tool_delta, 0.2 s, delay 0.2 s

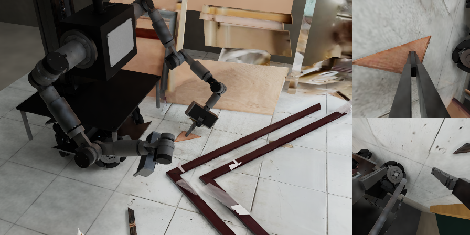R -158 993 1105, -42 79 45, -20 40 -90, 91. L 59 1148 1515, -57 80 -21, -82 -58 1, 0. Camera 1166, 0 56 83, 100 0 0

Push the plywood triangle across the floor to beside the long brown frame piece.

R500500500500500500501 L452489482498498499500
